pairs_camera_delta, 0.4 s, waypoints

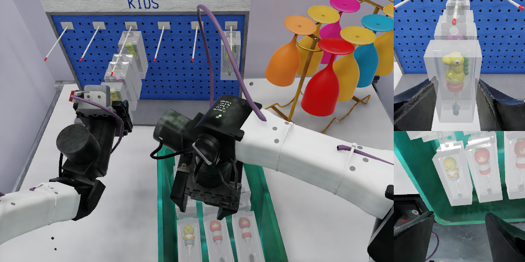R 11 150 619, -5 51 86, 98 19 -5, 63. L -193 -67 739, 5 -86 51, 100 2 -7, 48. Camera 751, -4 -65 -76

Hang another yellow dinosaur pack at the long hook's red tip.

R: position x=-34 y=+38 z=+24 rotation rx=+3.3 ry=-3.1 rz=-16.6 grip=+1 | L: position x=-1 y=-2 z=-4 rotation rx=+0.9 ry=+0.0 rz=+0.0 grip=-13
